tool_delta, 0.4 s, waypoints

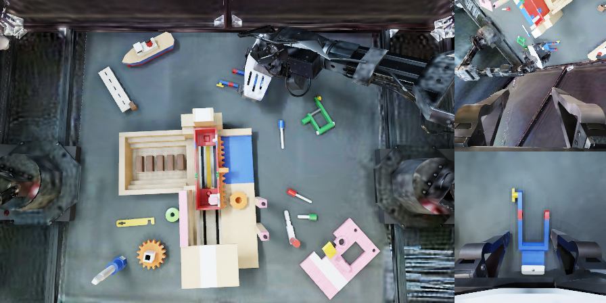R 48 669 270, -23 97 4, 25 2 97, 60. L -259 276 166, 74 66 12, -59 56 58, 61. Camera 699, 0 99 12, 100 0 0

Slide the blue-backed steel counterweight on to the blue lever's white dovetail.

R440538453498488471501 L467519577496513445501
